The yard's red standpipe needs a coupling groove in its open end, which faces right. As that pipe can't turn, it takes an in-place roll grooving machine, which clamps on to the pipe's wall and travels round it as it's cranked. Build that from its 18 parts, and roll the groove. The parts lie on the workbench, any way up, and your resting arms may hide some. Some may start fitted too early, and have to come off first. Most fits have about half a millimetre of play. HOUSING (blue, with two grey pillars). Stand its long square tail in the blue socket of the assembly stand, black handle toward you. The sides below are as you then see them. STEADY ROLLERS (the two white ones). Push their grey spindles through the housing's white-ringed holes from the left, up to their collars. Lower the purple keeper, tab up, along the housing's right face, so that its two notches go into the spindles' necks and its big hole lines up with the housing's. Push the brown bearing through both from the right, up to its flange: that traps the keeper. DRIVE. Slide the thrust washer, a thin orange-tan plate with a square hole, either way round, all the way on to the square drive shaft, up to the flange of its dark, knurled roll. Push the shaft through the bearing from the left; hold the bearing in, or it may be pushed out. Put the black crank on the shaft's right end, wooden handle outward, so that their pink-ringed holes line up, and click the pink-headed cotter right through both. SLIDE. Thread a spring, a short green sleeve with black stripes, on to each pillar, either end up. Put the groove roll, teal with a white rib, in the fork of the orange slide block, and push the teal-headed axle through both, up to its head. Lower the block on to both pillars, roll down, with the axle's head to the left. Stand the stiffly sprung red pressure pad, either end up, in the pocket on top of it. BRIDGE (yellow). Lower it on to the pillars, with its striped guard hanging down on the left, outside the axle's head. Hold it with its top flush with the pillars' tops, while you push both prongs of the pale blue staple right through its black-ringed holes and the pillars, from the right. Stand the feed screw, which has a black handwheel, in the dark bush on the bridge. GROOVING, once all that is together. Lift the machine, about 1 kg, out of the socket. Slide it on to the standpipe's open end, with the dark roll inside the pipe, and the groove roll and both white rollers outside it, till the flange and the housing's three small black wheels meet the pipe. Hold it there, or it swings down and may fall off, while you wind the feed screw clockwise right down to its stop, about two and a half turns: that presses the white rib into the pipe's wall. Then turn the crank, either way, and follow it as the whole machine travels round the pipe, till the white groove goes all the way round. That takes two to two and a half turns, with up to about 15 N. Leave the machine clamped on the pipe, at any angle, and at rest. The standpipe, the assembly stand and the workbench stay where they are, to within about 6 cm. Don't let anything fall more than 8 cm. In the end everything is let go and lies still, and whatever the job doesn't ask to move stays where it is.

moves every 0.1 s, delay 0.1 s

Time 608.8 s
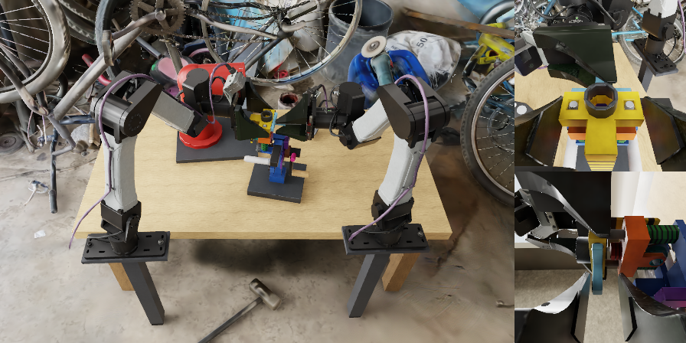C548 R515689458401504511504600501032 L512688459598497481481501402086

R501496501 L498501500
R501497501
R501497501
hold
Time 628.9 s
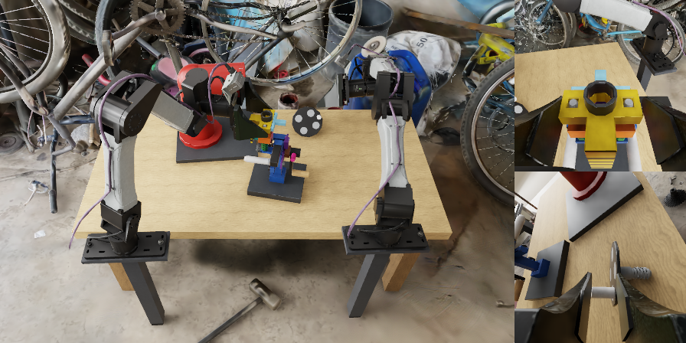C548 R551722521402517505514558580028 L512688459598497480480500402086

R499500501497501503500
R499500501497501503500
R499501501498500502500
R499502501
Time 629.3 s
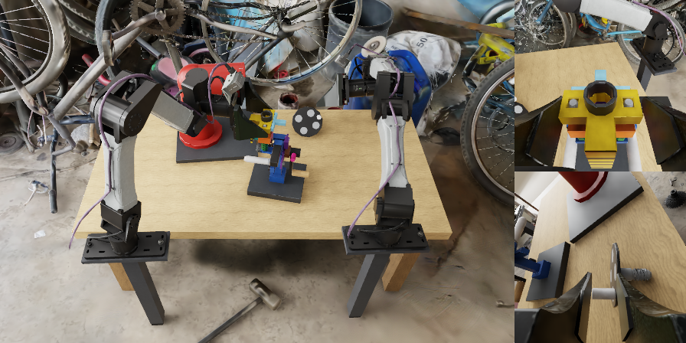C548 R551721522401515505513558580028 L512688459598497480480500402086

R500504500
R499511495494500501500
R500514493493500500500
R500510495495500500500
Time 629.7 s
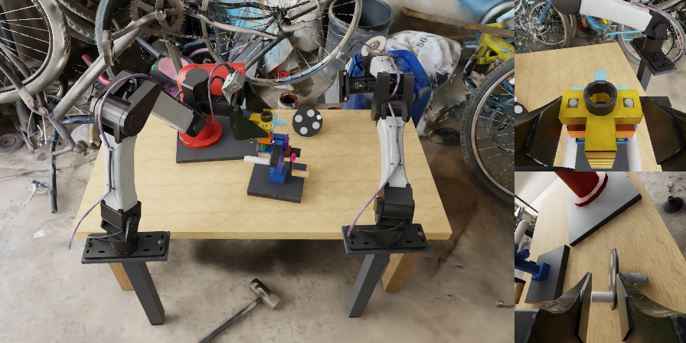C548 R551721523401514506513558581028 L512688459598497480480500402086

R500506496497500500500
R500504497
R500504498
R500502499
